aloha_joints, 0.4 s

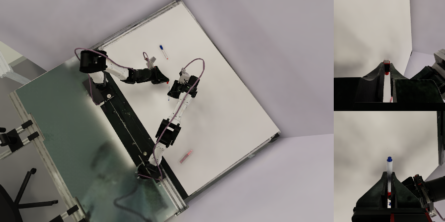R joints 31 129 112 -64 -39 -14, 327 1 103, -21 61 -76, -67 48 57, 8. L joints -33 94 30 36 -19 -87, 361 96 83, 88 -18 -45, 38 -31 87, 13. Camera 129 -266 1318, 10 15 -98, 84 -55 0
[-0.576, 1.638, 0.527, 0.625, -0.325, -1.522, 0.14, 0.534, 2.259, 1.950, -1.110, -0.679, -0.246, 0.09]

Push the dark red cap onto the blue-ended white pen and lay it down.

[-0.575, 1.619, 0.534, 0.663, -0.352, -1.564, 0.00, 0.534, 2.259, 1.954, -1.120, -0.679, -0.244, 0.00]
